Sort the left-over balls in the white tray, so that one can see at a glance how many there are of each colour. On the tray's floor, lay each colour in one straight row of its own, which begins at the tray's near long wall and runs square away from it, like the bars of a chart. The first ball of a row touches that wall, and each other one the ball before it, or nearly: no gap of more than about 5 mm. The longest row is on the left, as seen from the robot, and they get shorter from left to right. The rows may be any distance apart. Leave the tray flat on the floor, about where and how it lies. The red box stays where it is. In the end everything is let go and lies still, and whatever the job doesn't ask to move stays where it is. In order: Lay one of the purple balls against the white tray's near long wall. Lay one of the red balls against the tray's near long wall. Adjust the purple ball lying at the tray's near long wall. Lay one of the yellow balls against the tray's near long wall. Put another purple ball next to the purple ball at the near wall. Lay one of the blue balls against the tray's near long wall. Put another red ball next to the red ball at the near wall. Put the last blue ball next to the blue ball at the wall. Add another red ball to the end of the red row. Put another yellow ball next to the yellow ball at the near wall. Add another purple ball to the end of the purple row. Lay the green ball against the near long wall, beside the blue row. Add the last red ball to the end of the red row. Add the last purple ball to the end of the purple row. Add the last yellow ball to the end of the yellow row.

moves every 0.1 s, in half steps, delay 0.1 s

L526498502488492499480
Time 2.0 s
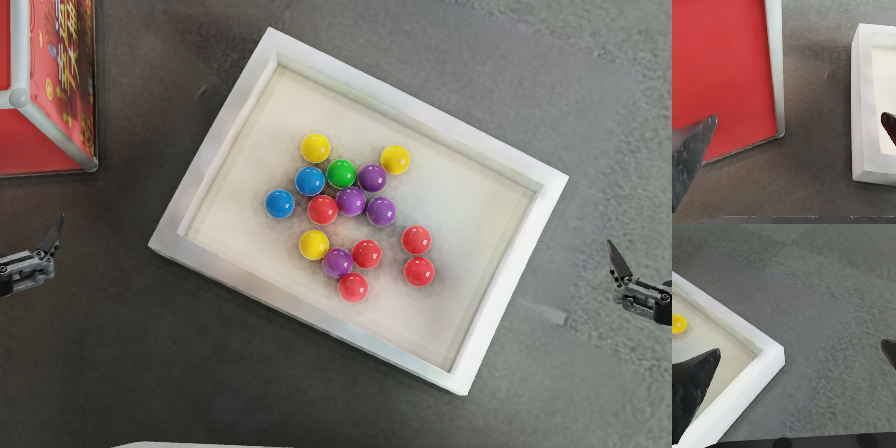C578 R578739302483558580598500521102e596648164 L409738311525557579595501469102e389657170

L552498504478486496480
L581490511481488494465
L581500511484488495476
L581506509484490495485
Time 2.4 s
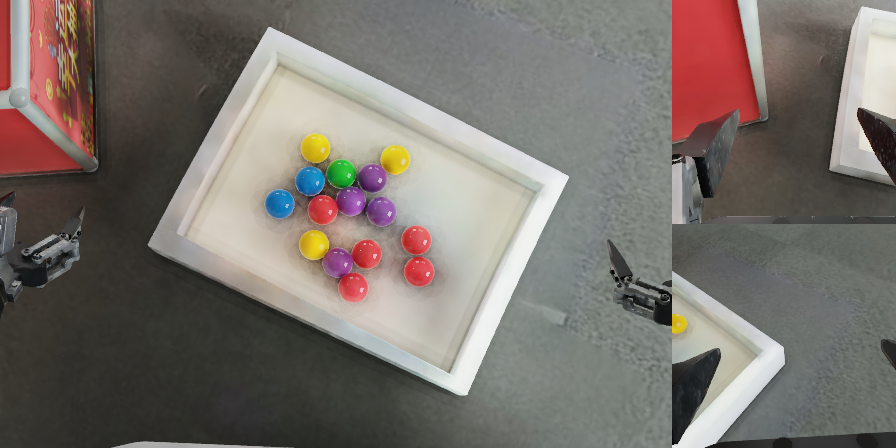C578 R578739302483558580598500521102e596648164 L418740311518568571598496479071e392662171

L579506511484490495485e521550532
L577508514486490495488e519554541
L579510511486492495492
L579514507484490495500
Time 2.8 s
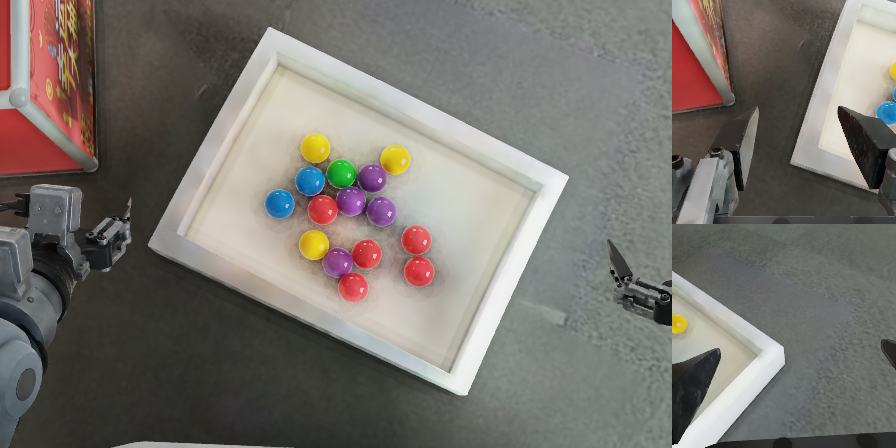C578 R578739302483558580598500521102e596648164 L430742312514575564599492487053e397671176

L579514509484490495500e440530597
L577518508484494497500e458536602
L577520510484492497500
L575522510484490497500
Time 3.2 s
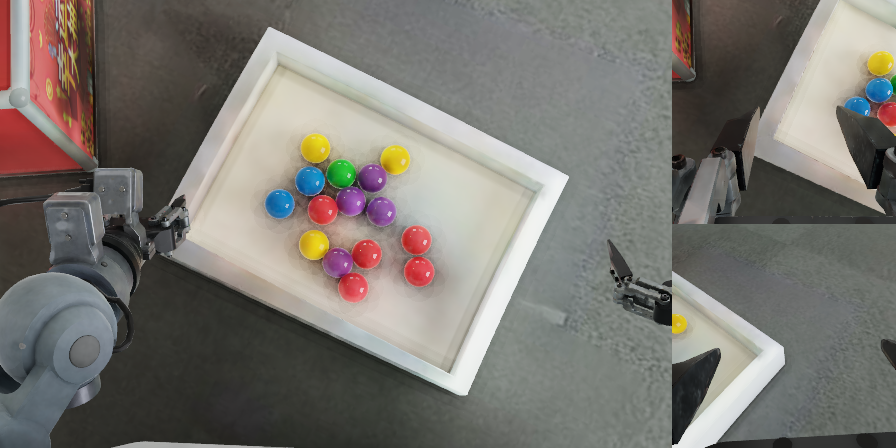C578 R578739302483558580598500521102e596648164 L446747312511584553599488499051e391679194

L577520510484490497500e533552582
L547512508490496499500e501524562
L545512510492496499500
L553522506486492499500
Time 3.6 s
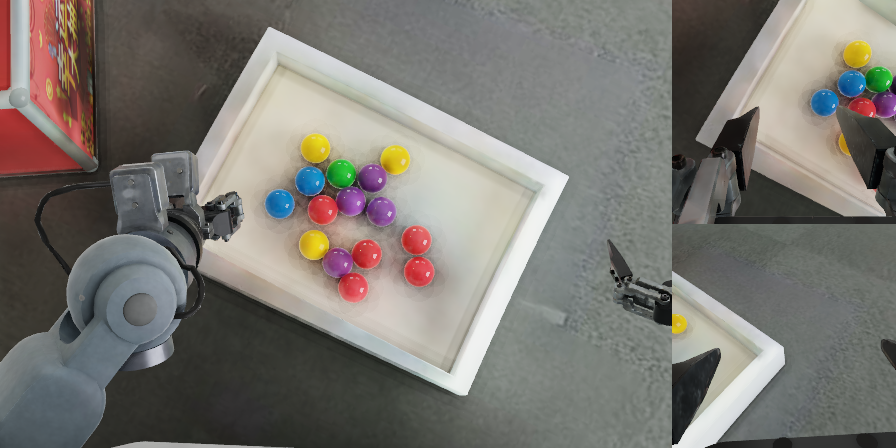C578 R578739302483558580598500521102e596648164 L458751313509589545599487507051e396688208

L577526504482490496500e565542557
L543516506490494499500e517518555
L541516511492494499500
L553524506486490499500
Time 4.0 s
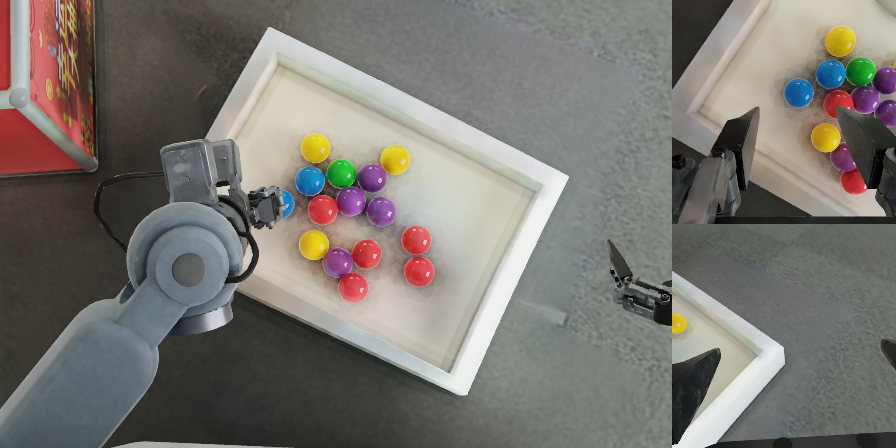C578 R578739302483558580598500521102e596648164 L469755314508593537598486514051e406694217

L573528506482490496500e558524565
L545518506488494499500e509508563
L537518511490494501500
L555526505486490499500
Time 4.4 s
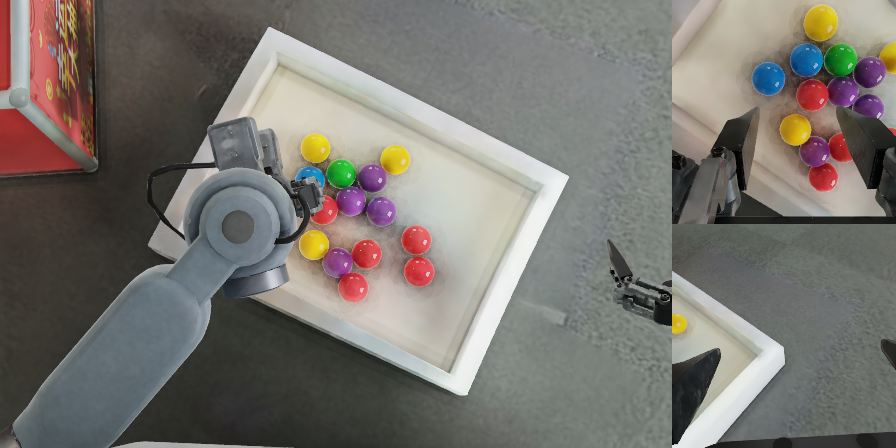C578 R578739302483558580598500521102e596648164 L479759315507596527597486522051e414698227

L569532504484488497500e549510562
L542522502488494499500e509500559
L535522509490496501500
L547528508488492499500
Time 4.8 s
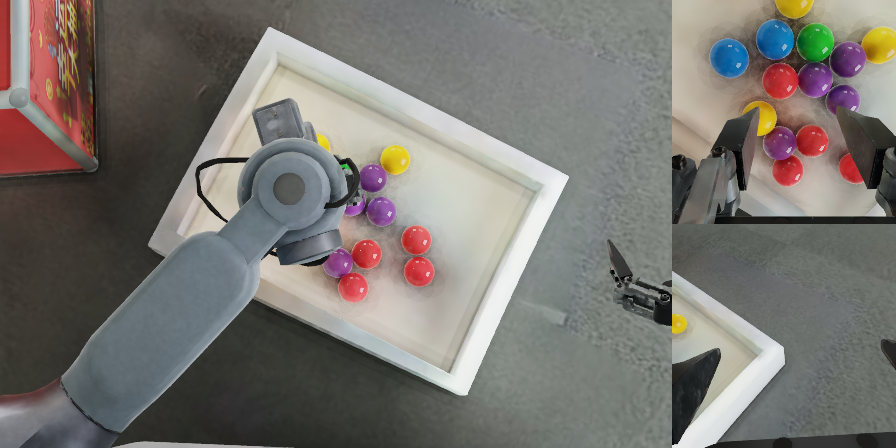C578 R578739302483558580598500521102e596648164 L490764315508598518595487529051e422699237

L556530503486490497500e535496557
L542526502486492499500e515492563
L517514509494498502500
L514512505494496502500
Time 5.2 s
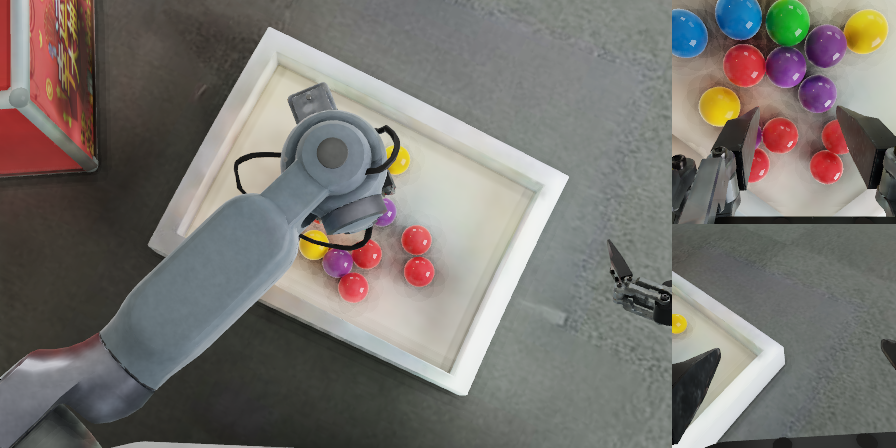C578 R578739302483558580598500521102e596648164 L499769315509599509593489535051e427699246

L518516500492494501500e500490542
L520516502492494499500e492486551
L507514509496498502500
L510510503496498500500
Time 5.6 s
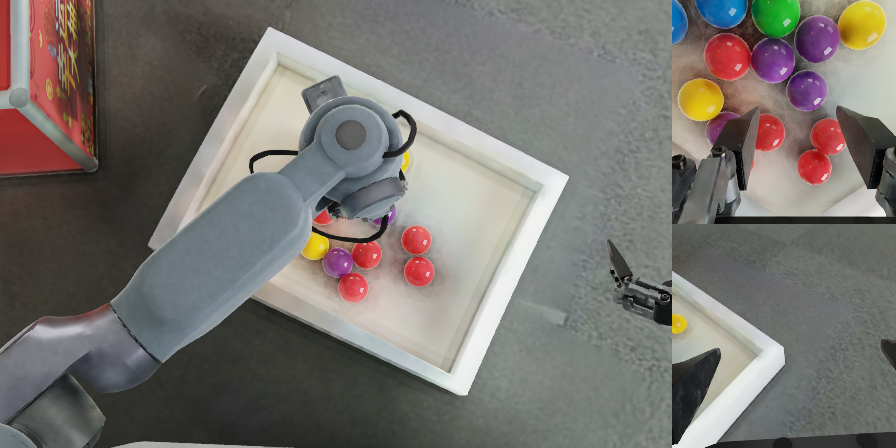C578 R578739302483558580598500521102e596648164 L503772316508600505592491539051e428697253

L514508501494496499500e493488537
L512510503494496499500e486484545
L503510512
L506508503498498502500
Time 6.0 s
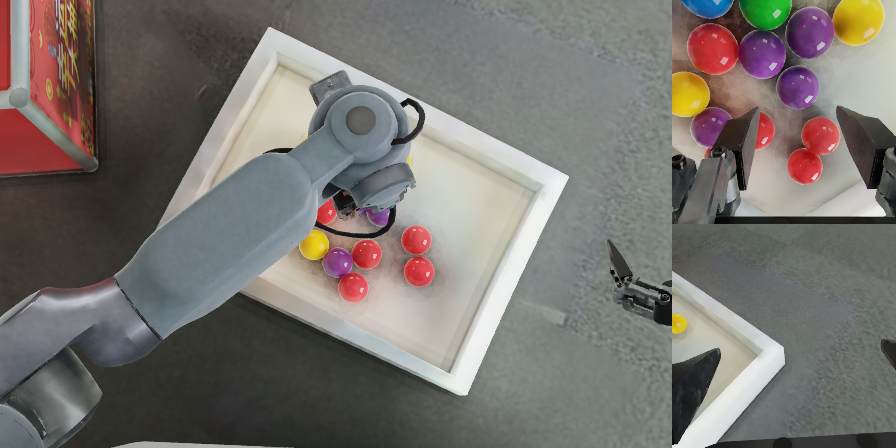C578 R578739302483558580598500521102e596648164 L505774316509600501591491542051e427695259

L506504499e494490523
Le490490523
L495500506
hold
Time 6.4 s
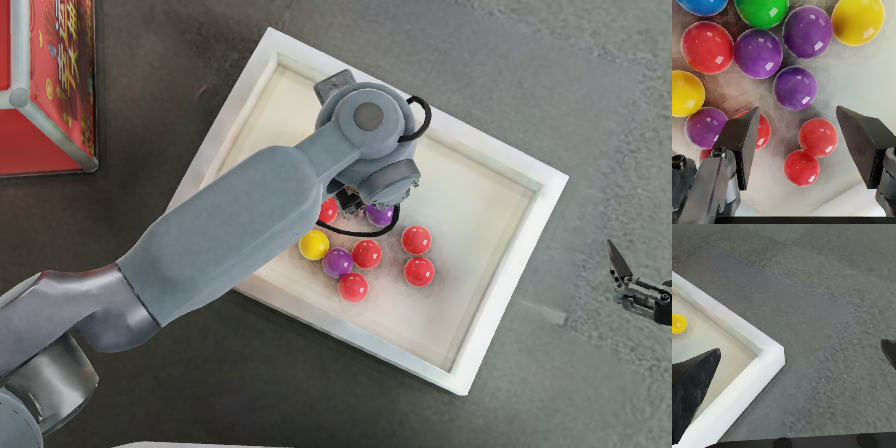C578 R578739302483558580598500521102e596648164 L506775316509600500590492542051e427694262

hold
hold
L502520502
L504538500
L502548496e496490520
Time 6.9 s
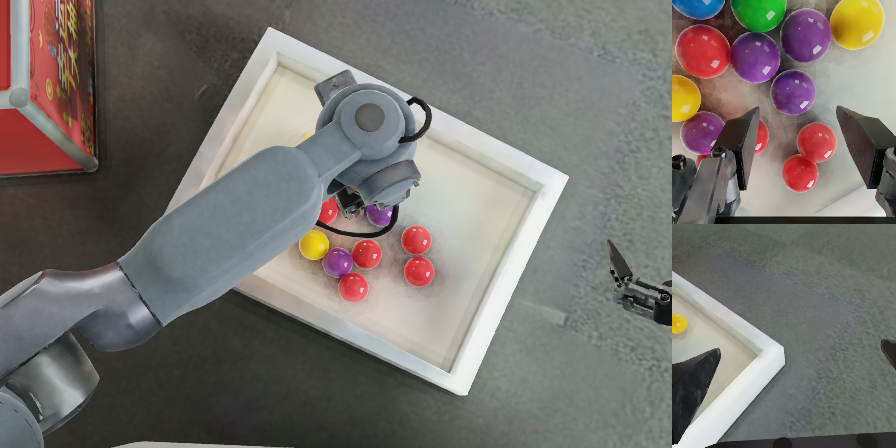C578 R578739302483558580598500521102e596648164 L507777316509600501590492543051e427694263

L504548496e494488527
L496548502
L498546500
L500528496498500500482
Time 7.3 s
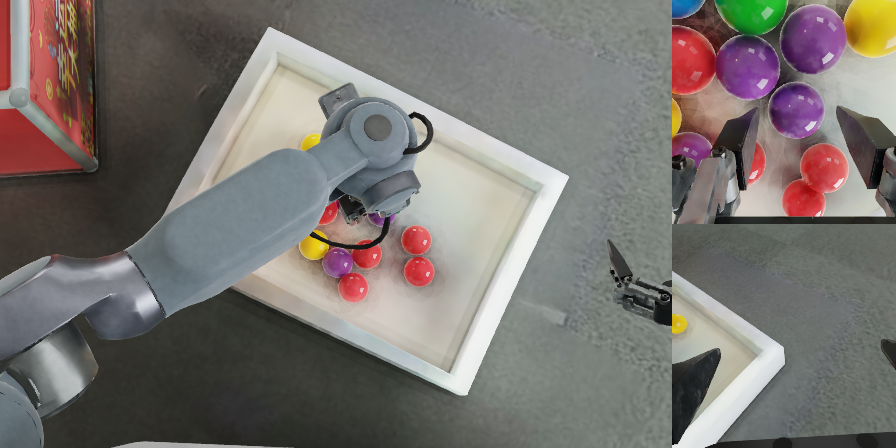C578 R578739302483558580598500521102e596648164 L507786316509600500590492543051e428692266

L500510496498500500482e499496510
L502500498500502500487e497494510
L498500502502502500495
L500500500500500500495
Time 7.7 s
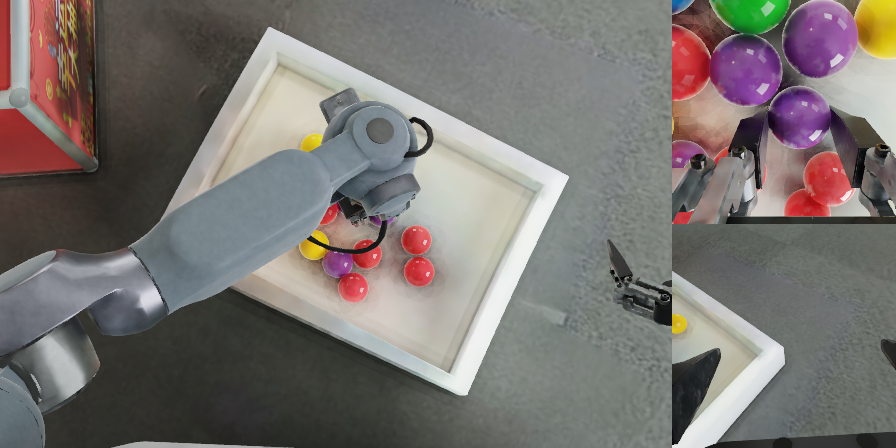C578 R578739302483558580598500521102e596648164 L508789316509600500590492543038e428692267

L502500500500500500495
L502478498500500500505
L502458498
L506436501500506498500
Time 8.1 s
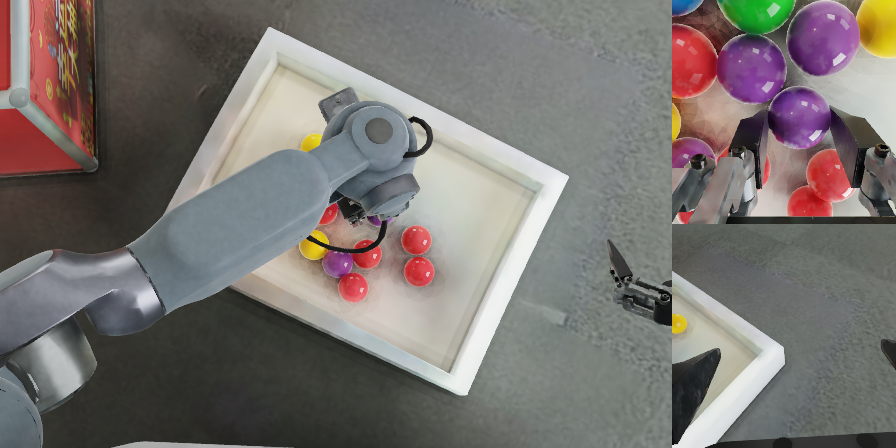C578 R578739302483558580598500521102e596648164 L507787315508600500590493542038e427691268

L506424503500510498500e473476536
L492440499502522498500e457470542
L475464490504534500500
L459484469500538500500
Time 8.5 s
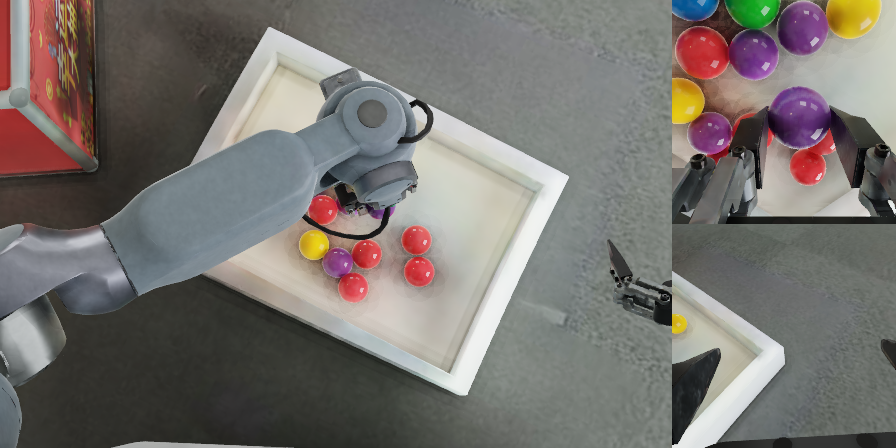C578 R578739302483558580598500521102e596648164 L506775315509600498594492532038e420688272

L457486462500536500500
L451490462502536500500e433468516
L454494460500536498500e433462520
L449498464500538500500
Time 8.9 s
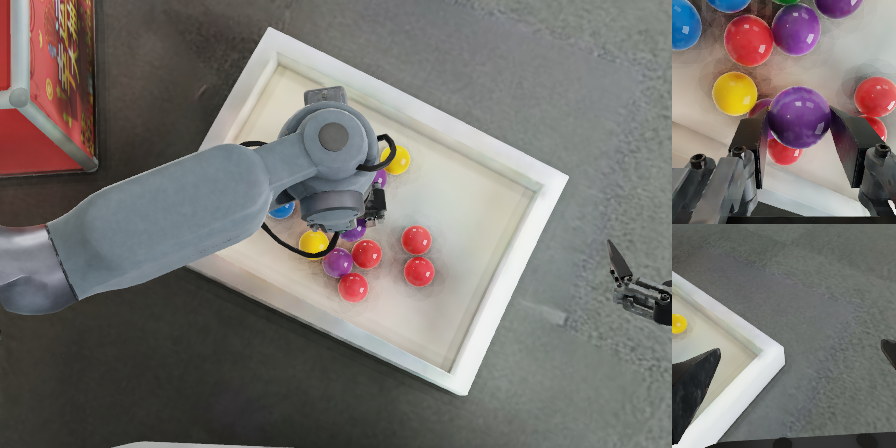C578 R578739302483558580598500521102e596648164 L496774307509600496599492507038e408683274

L450500460500538500500
L450504458500536500500
L450508460500536498500e450454520
L459514465500536498500e463452531
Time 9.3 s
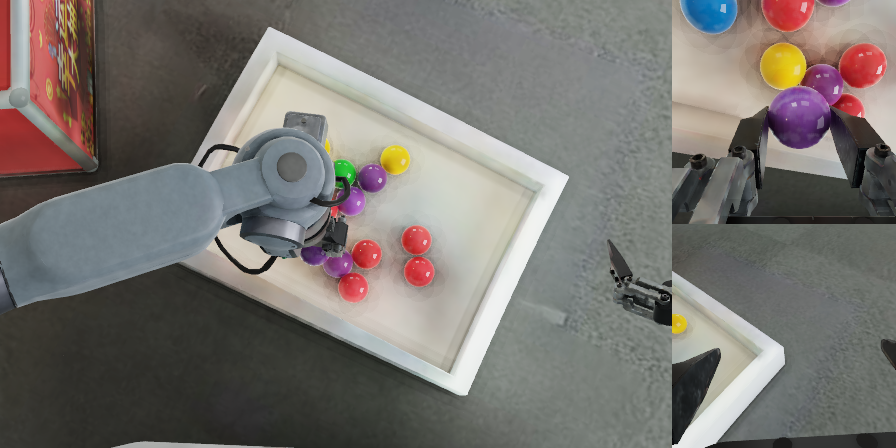C578 R578739302483558580598500521102e596648164 L487774301507600494598492484038e398678274

L460518477502538502500
L480530482500530502500
L493538489498518500500e512484527
L500536496500512500500e517480535
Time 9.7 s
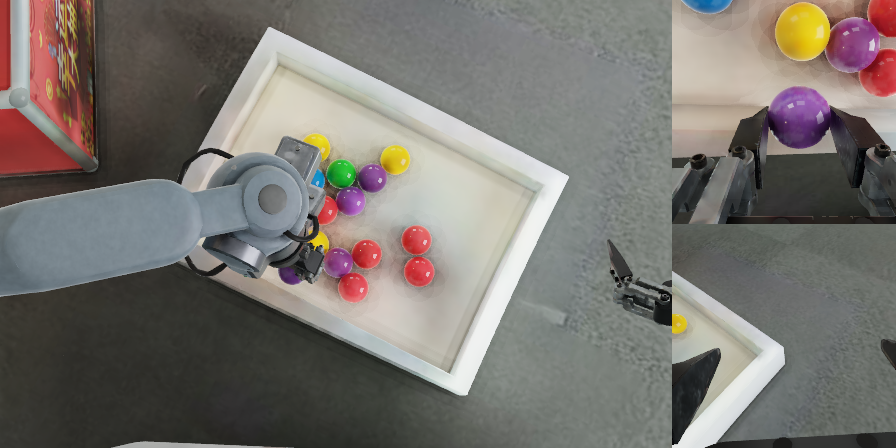C578 R578739302483558580598500521102e596648164 L480779295507599492591491460038e393671278

L492528505502512502500
L496522498500506502500
L498518496e512486525
L499516494e515480531
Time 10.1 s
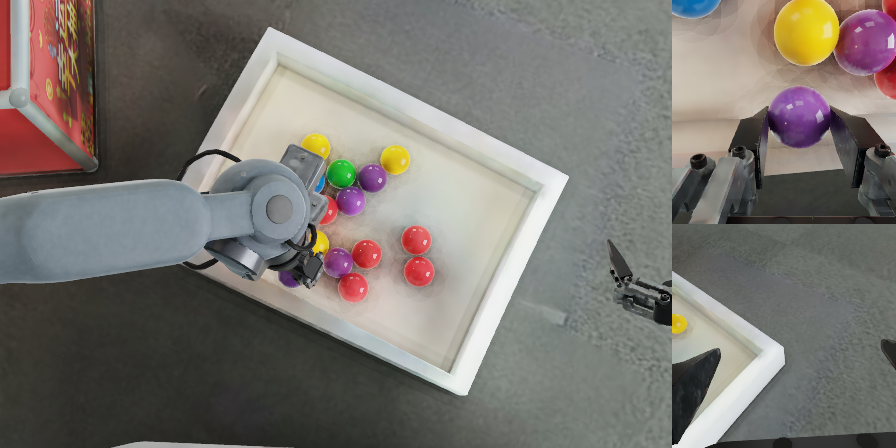C578 R578739302483558580598500521102e596648164 L480785294506599492589491455038e396669283

L496514500
L496516498
L500510498e512484521
L500508496e512480527
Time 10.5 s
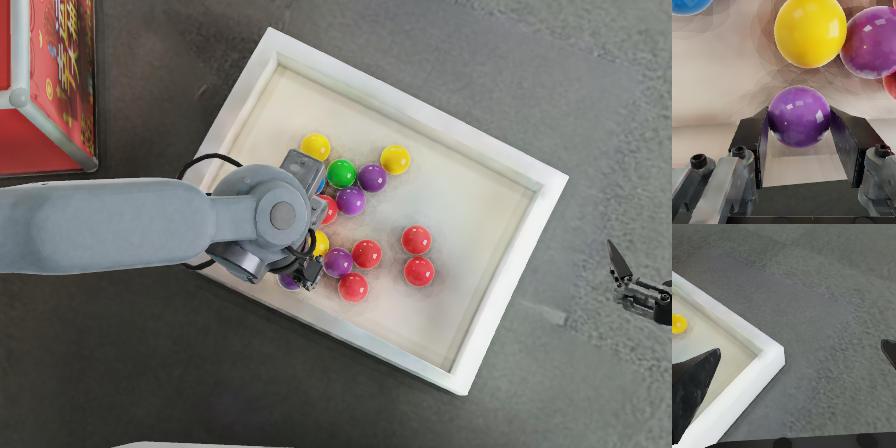C578 R578739302483558580598500521102e596648164 L479787294506600492589491455038e397667286

L498506502
L500506500
hold
hold
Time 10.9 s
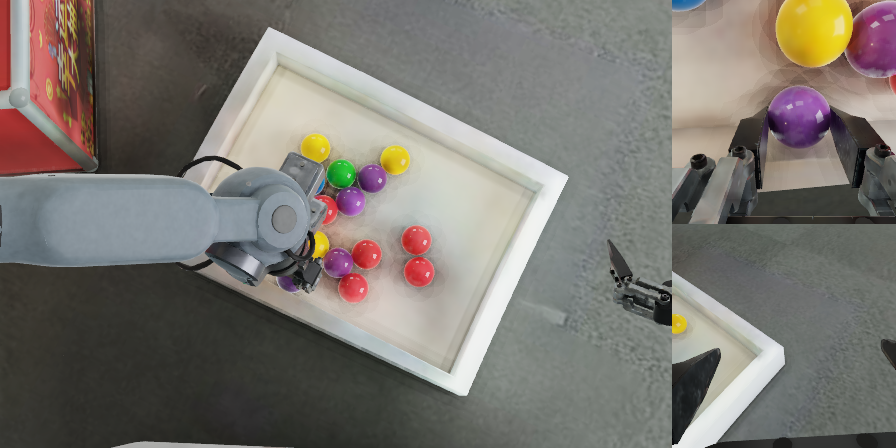C578 R578739302483558580598500521102e596648164 L479789294506600492589491455038e399665289

hold
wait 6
L500500500500500500514
L500500500500500500513
L500500500500500500510
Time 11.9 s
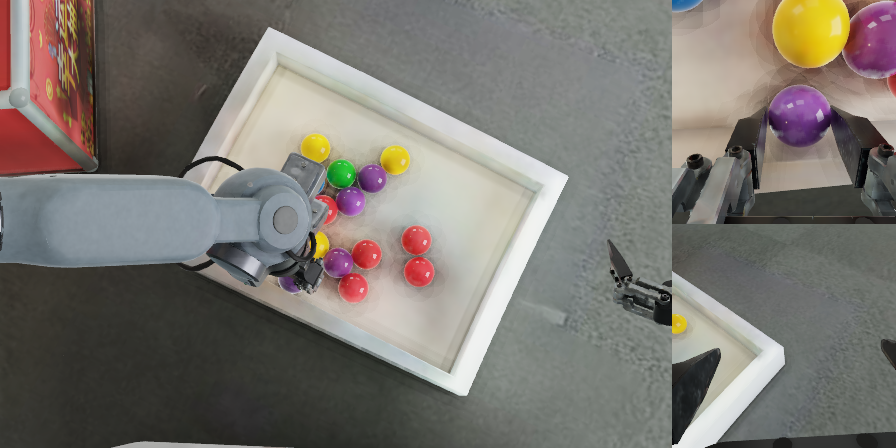C578 R578739302483558580598500521102e596648164 L479789294506600492589491455044e399665289

hold
hold
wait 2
L498482502
L498464502
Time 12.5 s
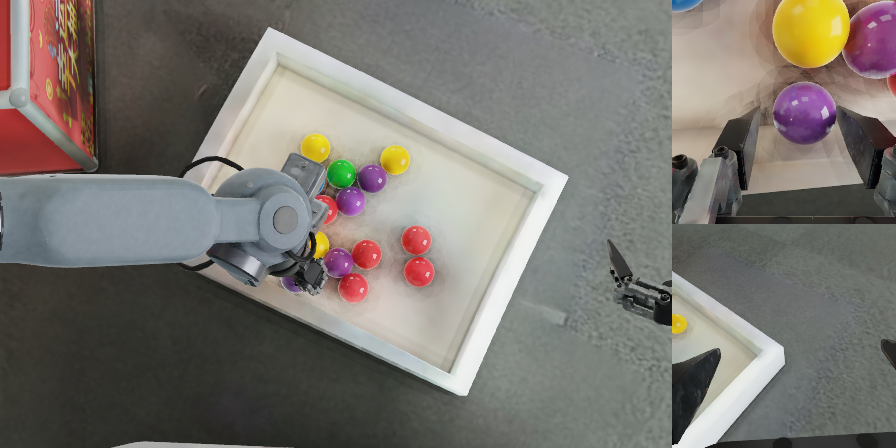C578 R578739302483558580598500521102e596648164 L479789294505600492589491455050e399664289

L499444508502496500500
L501434510502492500500e482460520
L524446504504482502500e504478520
L544460498506474505500
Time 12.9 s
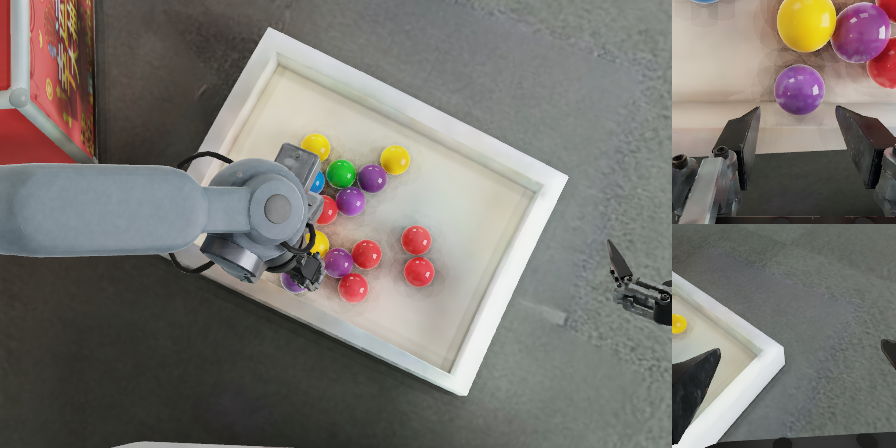C578 R578739302483558580598500521102e596648164 L479779294505600493591493460050e397661291

L561480485504474504500
L561494485504480502500
L547502488502484502500
L535502491500488502500
